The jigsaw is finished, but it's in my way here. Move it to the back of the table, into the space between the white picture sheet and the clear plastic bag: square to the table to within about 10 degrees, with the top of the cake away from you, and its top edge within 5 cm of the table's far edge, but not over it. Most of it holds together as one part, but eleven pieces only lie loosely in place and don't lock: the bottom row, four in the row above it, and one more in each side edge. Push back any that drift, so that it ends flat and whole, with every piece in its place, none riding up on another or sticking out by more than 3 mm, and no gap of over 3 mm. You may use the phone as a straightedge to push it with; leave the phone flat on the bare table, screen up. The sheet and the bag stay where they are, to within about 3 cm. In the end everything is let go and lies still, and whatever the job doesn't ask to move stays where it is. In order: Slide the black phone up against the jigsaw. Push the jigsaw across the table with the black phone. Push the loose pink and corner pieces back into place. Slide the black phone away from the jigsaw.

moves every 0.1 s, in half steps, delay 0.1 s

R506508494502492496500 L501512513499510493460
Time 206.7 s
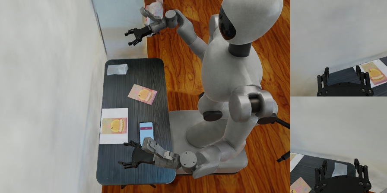C557 R470708481408528473471498596071e592734473 L472708319406526522523500597070e593735332

R510514490504484490500 L504522524496520484460
R514522492506480486500 L503528533492526480470
R517524489507476485500 L503532535491530479489
R519526488509476483500 L503534535489532480500
R517526486510476485500 L503534535489530480500
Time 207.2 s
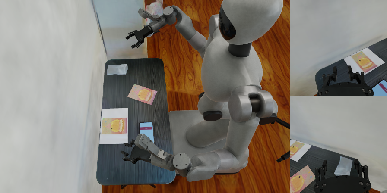C557 R474712478417538459455498589071e592731484 L474715327418541539543500590029e592731319

R519528485510474485500e509458579 L503534535486530480500
R517528486512474483500e509450585 L503534535486532480500e476448423
R519532491515474483500 L503534535485532481500e474440423
R520528486513474485500 L505536531482530481500
R520526486512476486500 L506534536481532483500
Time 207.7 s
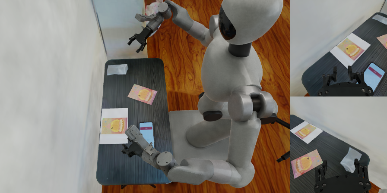C557 R479719474435553446435497576071e592720502 L475724337440560554567499575029e585719301

R519524485513474488500e495436568 L503532535481532485500
R516524485514474489500e494426572 L502532534481532485500e452434455
R520532492517474486500 L502532534481530485500e446432460
R520530489516474488500 L504534527476530487500
R516524488514476489500 L505532534478532488500
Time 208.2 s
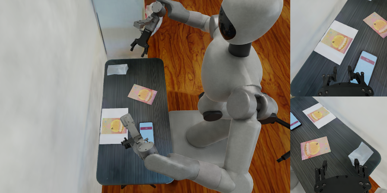C557 R484725470455566440419498558071e590706516 L477734346467576556585499552029e573705292

R517524486516476490500e476428545 L501530535478530491500
R516524488517474492500e475418543 L500528538479532492500e438460504
R519528493519474491500 L502528537478532494500e439456506
R519524488517474492500 L501530530476530495500
R516522488517474495500e464454515 L502530537476532495500
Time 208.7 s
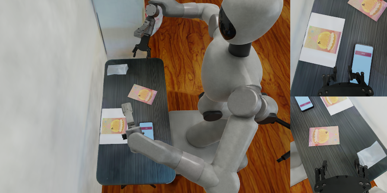C557 R489732466475577442407499537071e582692524 L479743355488588545597500526029e557696293

R516520488517476495500e464458512 L502532537477532497500
R516522493520476495500 L502530534476532498500
R513520488516476496500 L502530534476530498500e444458528
R505508487507486499500 L500516520484518501500
R506508489507488499500e482478504 L498512516489516503500
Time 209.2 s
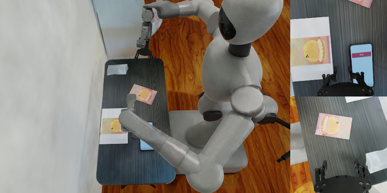C557 R494738463491586450401499517071e574687525 L480751365501596528600499499029e543688300

R509512492510486499500e479474504 L500516517486518502500
R509510497511486500500 L502516523487518501500e468470522
R504506496508490500500 L500512514490512501500e476466515
R504504493504492499500 L497508506490510501500
R504504493504492499500e489480503 L500508508493510501500
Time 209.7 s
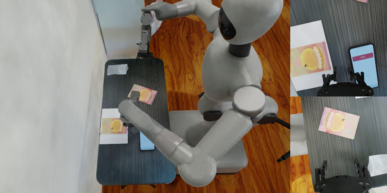C557 R496740462497590456400500506071e570684525 L480755369503598518599500486029e537682304

R504506496506492500500e490476504 L498508510493508501500
R501504501506494500500 L500510508493508501500e481470512
R503504497504494502500 L501508510493510501500e481462512
R502504496 L496504501493508504500
Re494484503 L497502503
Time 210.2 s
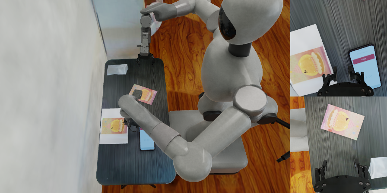C557 R497742461500591459400500501071e568682525 L481757371503599512598499479029e533678307

Re494484503
R500498506 Le497490503
Le497490503
hold
hold
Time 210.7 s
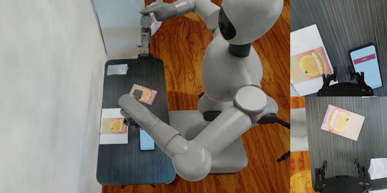C557 R497742461499591459400499500071e568680526 L480757371502599511598500478029e533676308

hold
hold
hold
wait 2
L500514500490498501500
L500528500480498502500
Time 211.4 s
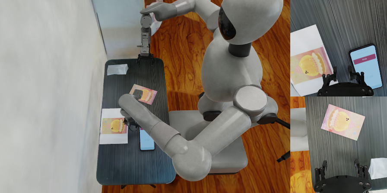C557 R497742461499591459400499500071e568680526 L481758371502599510598500478029e532676308

L500536500483498502500
L501536499489498503500e485488522
L511526497e491482508
L517512495
L526504498
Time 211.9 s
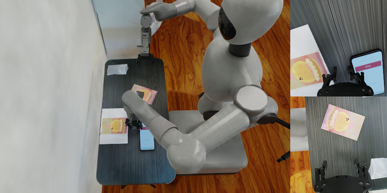C557 R497742461499591459400499500071e568680526 L482765372500600499598500479029e529675313

L531502498
L535502499e506484486
L535502499e505482487
L521496491
L516494488
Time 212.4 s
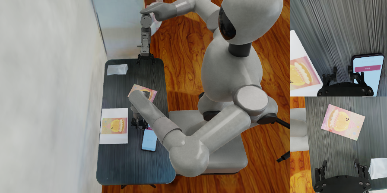C557 R497742461499591459400499500071e568680526 L490765372500600499598500479029e531672310

L502484465
L493476440
L499482426
L512490425e537472454
L517496431e536472460
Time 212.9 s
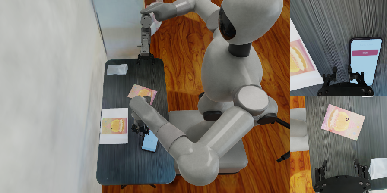C557 R497742461499591459400499500071e568680526 L491762360500600500598500479029e536669302

L516496432
L521500435
L518500441
L515500452
L511500462
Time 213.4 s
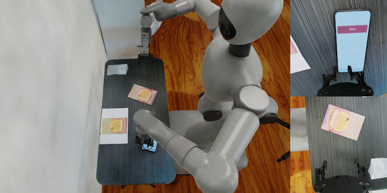C557 R497742461499591459400499500071e568680526 L496761345500600499598500479029e546665293

L511500468
L509500475
L508500479
L508500482e509486495
L506500483e507484496
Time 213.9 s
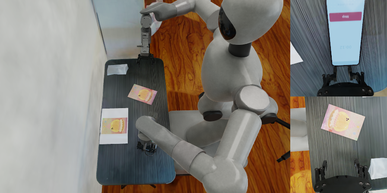C557 R497742461499591459400499500071e568680526 L498761339500600500598500479029e550664289

L503500483
L503500483
L503500486
L502500490
L502500496
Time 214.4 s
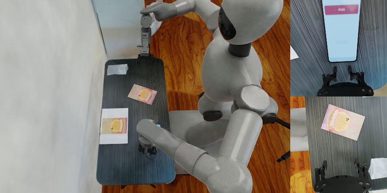C557 R497742461499591459400499500071e568680526 L499761335500600499598500479029e552662288

hold
hold
R506502497503492500500 L500508497500500500514
R511506497506484500500 L502516496500502500514
R519508493507478499500 L501520499500502500510
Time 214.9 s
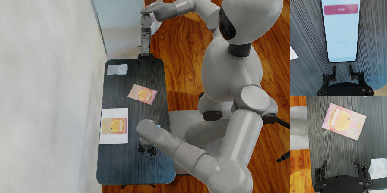C557 R498742461501592461400499496071e567680526 L499762335500600500598500478036e552662288

R523510492507474499500 L503520503
R521510493508472503500 L505512517
R523510498508472503500 L508506526499502499500
R526512498510472502500 L512502541
R524512499511472503500 L513500551
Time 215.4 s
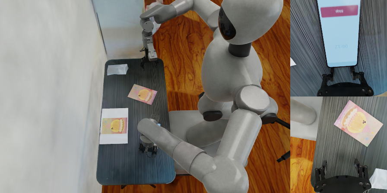C557 R504745459509594468404500472071e564676525 L500765339500600499597500477042e550664289

R523510498510470504500 L514500561
R524510496508470503500 L514502567
R524510496508470503500 L517502570501504499500
R524510494508470506500 L517502570501506499500
R524512494508470506500 L515500571500508500500
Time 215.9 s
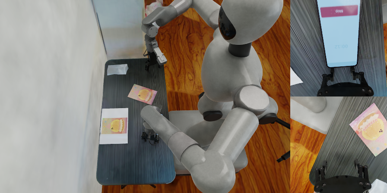C557 R510748459512597479415500448071e562672525 L503765354500600499597499476042e542665295

R526512492507470504500 L515500571500508500500
R524512494508470506500 L518502571500508500500
R526512495508470506500 L517502570500508500500
R527512494506470506500 L518500571501508499500
R524512494506472506500 L518500571501508499500e472524540
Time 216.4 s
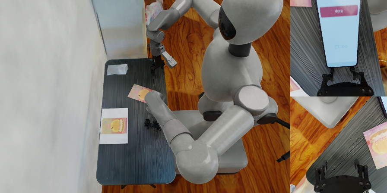C557 R516752458511599489432500427071e560670524 L507765372500600499595499470042e534668305

R524512494506472506500 L518502566500506500500e475524540
R524512494506476506500e494484500 L518502557501504499500
R520508495503482503500e494480500 L512502541
R510504499503484506500 L509502533500502500500
R509506497503486506500 L508502528500504500500
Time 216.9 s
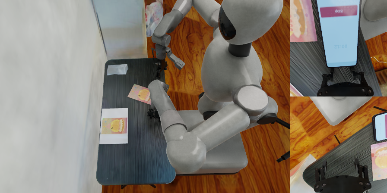C557 R522754457508600495449500414071e560668524 L511765386500600499594499465042e528672314

R511506497503488503500 L506500527
R510504499501490501500 L505500520
R509504497501492501500e496484498 L504500516
R507506499501492501500e493482498 L504502513500502500500
R503502500503490503500 L502502514
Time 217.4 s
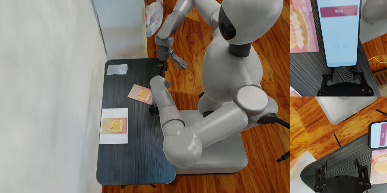C557 R524755456506600497457500410071e559667524 L513765391500600499593500463042e526673318

R504502499501490504500 L504500516
R506502497500492503500 L502500514
R506502500 L503500509e496490510
Re494488497 L501502504e497488506
Re493488498
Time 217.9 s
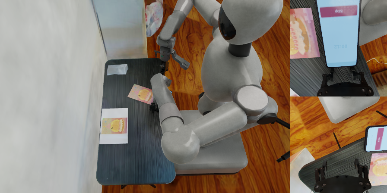C557 R525756456505600498462499407071e559666524 L514765394500600499593499463042e525673321

hold
hold
hold
hold
hold
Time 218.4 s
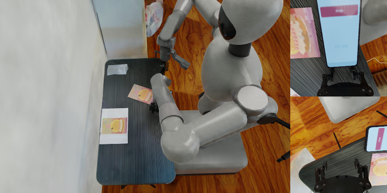C557 R525756456504600498462500407071e558665524 L514765394500600499593500463042e524672322

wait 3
R505508476501498501500 L493500501499502496467
R511514451503498503500 L486500505497502491467
R519520435501498504500 L483498505496500490478
R521522433 L484500504495500491495
R520518445501498501500e439498459 L487500504496500493500
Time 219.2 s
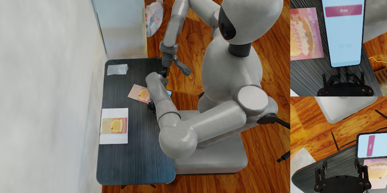C557 R527759446501600499462500408071e550666520 L511765395506600497592493462010e523671325

R511510473e465490475 L494500503
R502500496
hold
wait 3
R509504492 L496500501497498494500
R519508482 L491500503495498489500
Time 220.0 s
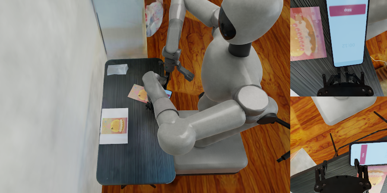C557 R529760441501600500462500407071e543666514 L510765395509599496592490462010e522670328

R526510464501498501500 L484500504495500486500
R525510451e447494451 L483500505495500486500
R517506437e437490436 L489502503496498493500e492478532
R502502432 L496502501e495474518
R497500439 L493500496
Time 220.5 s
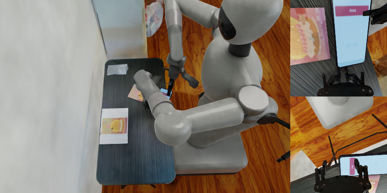C557 R534762429500600500462500407071e533666504 L508766397520598492591478464010e520668335

R502502438 L496500498
R502502432e457492425
R501502443e465482434 L497502500
R492508463 Le498484510
R494516470 Le498482510
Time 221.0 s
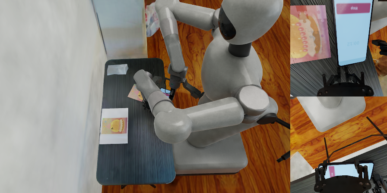C557 R534762414500600500463500407071e522666488 L508766396520598492591479464010e520666335

R498518477 L496498498
R500518486e491492476
R496510496e493482484
R486502502
R480500505 L493500504
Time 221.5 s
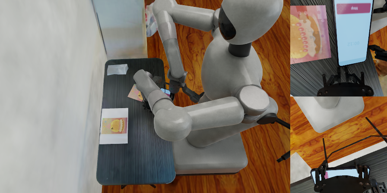C557 R533766411500600500463500407071e520665482 L508766396520598492591479464010e520664337

R480500508 L484500507
R477500511 L480500508500500503500
R474500511e503480506 L479500509e498490516
R470500518499496501500e504474510 L478500512501494504500e498492516
R464500526500490503500 L474500514503490506500
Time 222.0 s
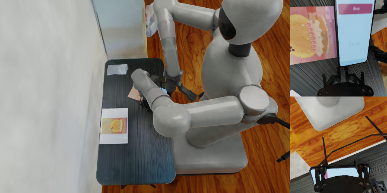C557 R529766413501600500464500407071e521663484 L504766398518598492591480464010e519664339

R460500533500486503500 L476500515501486504500
R458500534501484501500 L476500518501482504500
R457500536501484501500 L474500519501482504500
R455500534501484501500 L476502518501482501500
R454498533499484501500 L476502518501482501500
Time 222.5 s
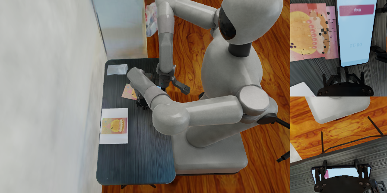C557 R520766420500600500479500402071e523658489 L497766402515599496596484478010e519665342

R453498531499484501500 L473500515501480501500
R451500527501488501500 L470500515500484500500
R451500521501490501500 L466500513500488500500
R452500516499494501500 L466500510501492499500
R450500514499496501500 L463502508501494499500
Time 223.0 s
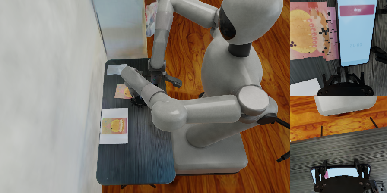C557 R509766426500600500492500400071e525656492 L488765406515599498598485491010e519668347

R456500512501496501500 L462502503500494503500
R464500509 L463502502500494506500
R476500504501498501500 L463502502501498510500
R483500502 L463502502501500513500
R490500501 L477500502500500508500
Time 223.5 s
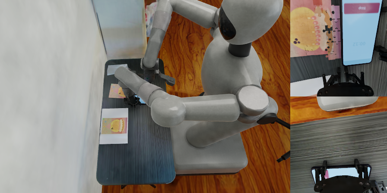C557 R501766429500600500494500400071e524655491 L478766406510600499599490495010e519669351

R493500501 L483500508500500506500
R497500500 L483500511500500508500
L483502511500500508500
L487502510500500506500
L493500507e501514499
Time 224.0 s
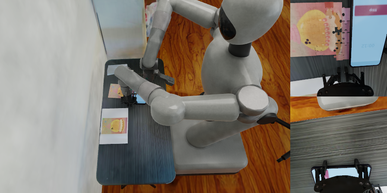C557 R500766429500600500494500400071e524655491 L474766408503600499600497495010e519670353

L497502508501500501500e500514497
L504504516503500500500
L500504514
L500502511500500503500
L500502506
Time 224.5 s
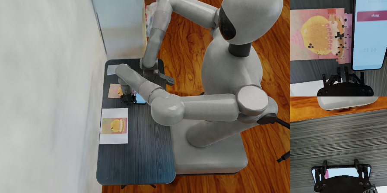C557 R500766429500600500494500400071e524655491 L472766410501600499600499495010e519672354

hold
hold
hold
L504500504
L508504506501502499500
L510508507
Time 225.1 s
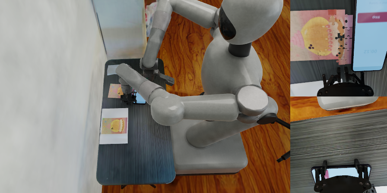C557 R500766429500600500494500400071e524655491 L473767411500600499600500495010e519672354

L508510506500504500500
L508508506
L508506506
L508502509
L508498512
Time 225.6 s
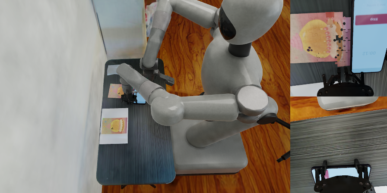C557 R500766429500600500494500400071e524655491 L473767412500600499600500494009e519672354

L508496514
L505500511e501512504
L501504510e503516506
L504510513
L503506511
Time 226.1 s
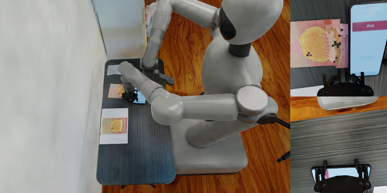C557 R500766429500600500494500400071e524655491 L474767414500600499600500493009e520674356

L505504511
L505504511
L504504510
L506504506
L504504502
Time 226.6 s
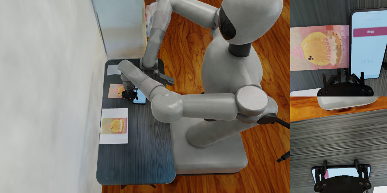C557 R500766429500600500494500400071e524655491 L474767417500600499600500493009e520674358

L506502500
L506502500
L500500500
L500500500
hold
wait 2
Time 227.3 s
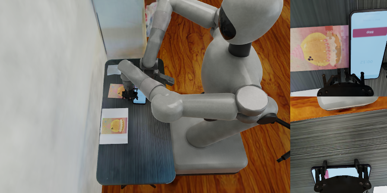C557 R500766429500600500494500400071e524655491 L474767417500600499600500493009e520674358

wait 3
R508496500 L500496492
R518492499 L499494484
R530478502 L500494486
R535466502 L504494490
R535458508 L513494496
R529456513 L516496499
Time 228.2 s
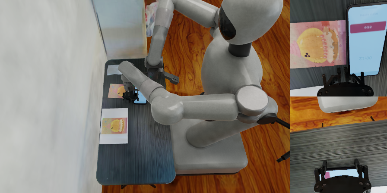C557 R507762429500600500495500400071e526653494 L476767415501600499600499493009e520674355

R518468513 L511496500
R514474512 L510496499
R512474513 L510496499
R511476512 L511496500
R510480510 L508496500
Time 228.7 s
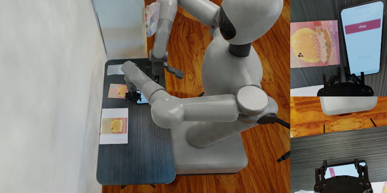C557 R512754432500600500495500400071e530649499 L480766414501600499600499493009e519673352

R507486507e510478504 L506496500
R504488507e508478503 L503498500
R504490510 L503498500
R507490510 L503498500
R505488511 L503498500
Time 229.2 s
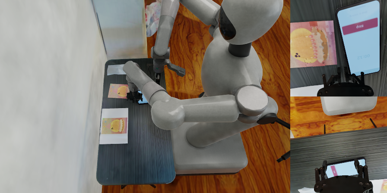C557 R513751433499600500495500400071e532645500 L481766414500600499600500493009e519673351

R505488511 L506498500
R504494507 L503498500
R503498503
hold
hold
